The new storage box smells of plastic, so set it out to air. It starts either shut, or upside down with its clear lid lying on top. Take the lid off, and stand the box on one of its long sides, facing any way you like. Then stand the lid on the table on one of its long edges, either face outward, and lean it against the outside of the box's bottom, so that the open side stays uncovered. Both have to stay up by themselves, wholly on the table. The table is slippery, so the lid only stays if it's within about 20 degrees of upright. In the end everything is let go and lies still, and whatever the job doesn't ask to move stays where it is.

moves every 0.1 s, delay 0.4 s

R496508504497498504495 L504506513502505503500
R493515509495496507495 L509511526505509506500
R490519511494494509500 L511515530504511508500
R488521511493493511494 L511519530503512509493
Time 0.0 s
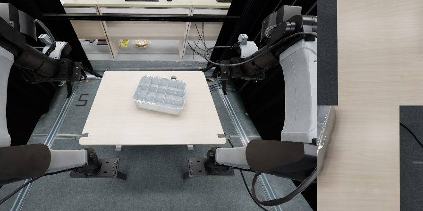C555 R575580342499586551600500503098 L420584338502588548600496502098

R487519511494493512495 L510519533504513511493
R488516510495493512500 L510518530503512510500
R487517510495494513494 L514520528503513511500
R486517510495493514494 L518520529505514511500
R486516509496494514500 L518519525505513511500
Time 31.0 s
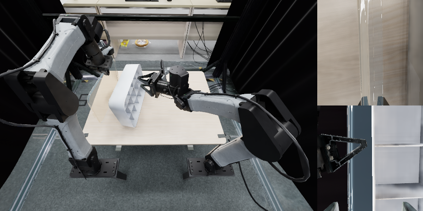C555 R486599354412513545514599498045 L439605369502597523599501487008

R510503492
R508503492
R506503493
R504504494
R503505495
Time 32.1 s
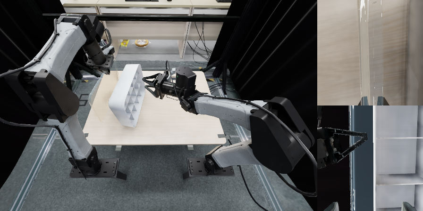C555 R491598351411513544514599499045 L440605370502597525599502488008

hold
hold
L510501499
L517503499
L517503498
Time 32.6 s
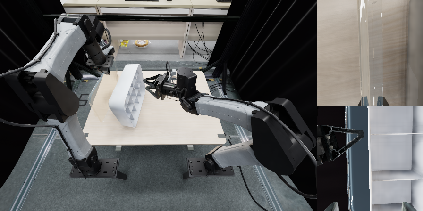C555 R492598350411514543515599497045 L440605370502597525599502488008

L513506497
L509508497498497500494
L509510496498497501494
L506510495497498501494
L502512495497498501494
L499513496497498501494
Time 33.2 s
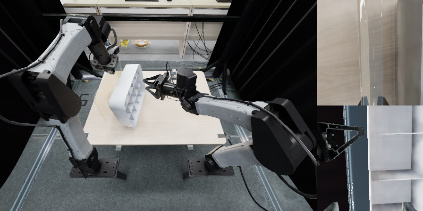C555 R492599350411514543515599497045 L446605371503596527599501486008

L499513496497498501494
L499513495
L499513495
L499512494
L498506494
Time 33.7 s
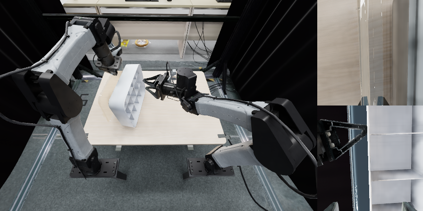C555 R492599350411514543514599497045 L449607371502596527599501487008

L498503494
L498501494
L498501494
L498501494
L498501494
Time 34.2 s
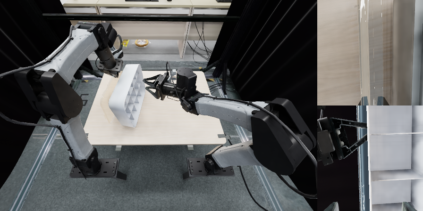C555 R492599350411514543514599497045 L449611371502597525599501488008

L498499495
L499497497
L499498498
hold
hold
hold
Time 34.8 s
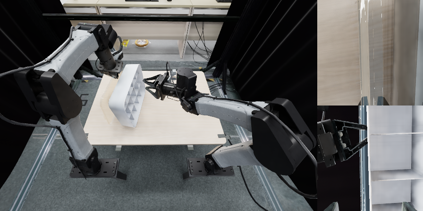C555 R492599350411514543514599497045 L449611370501597524599502488008

hold
hold
L500500500500500500514
L500501500500500500511
L500500501500500500508
L500500500
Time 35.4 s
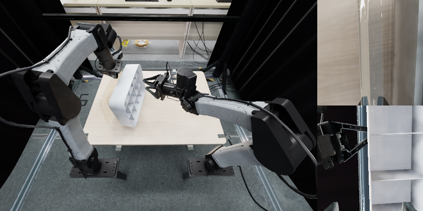C555 R492599350411514543514599497045 L449611369501597525599502489008

L500500500
hold
L502495499
L503489498
L505483498
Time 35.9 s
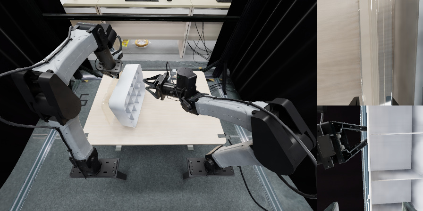C555 R492599350411514543514599497045 L449611369501597525599502489018

L506478502
L506480503
L505484503
L502483503
L499481503
L488477504501500500500
L489486506
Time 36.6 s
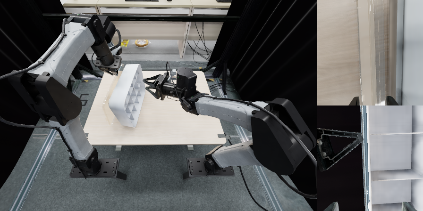C555 R492599350411514543514599497045 L450602367502597526599502488018

L491497506
L495504505
L496504505
L497504505
L496504505
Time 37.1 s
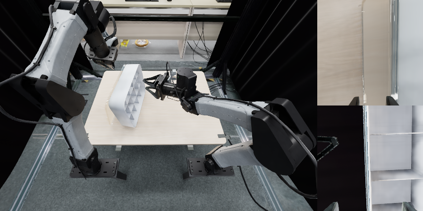C555 R492599350411514543514599497045 L449592365502596529599502489018

L497505504
L499506503
L501504502
hold
hold
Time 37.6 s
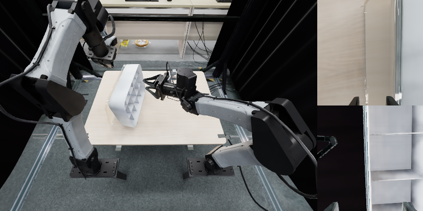C555 R492599350411514543514599497045 L448592366501596529599502489018

hold
hold
hold
hold
hold
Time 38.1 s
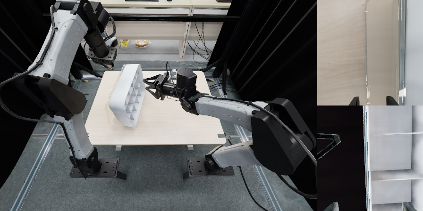C555 R492599350411514543514599497045 L447594367501596527599502488018

hold
hold
hold
hold
hold
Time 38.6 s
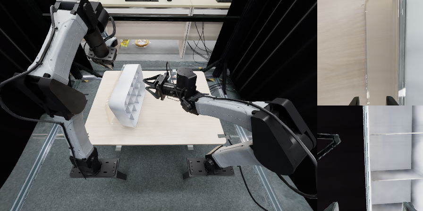C555 R492599350411514543514599497045 L447594367501596527599502488018

hold
hold
hold
hold
hold
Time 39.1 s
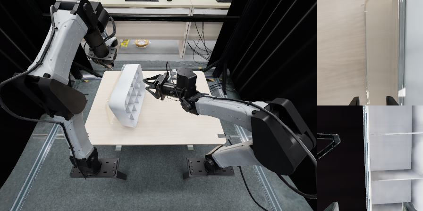C555 R492599350411514543514599497045 L447594367501596527599502488018

done
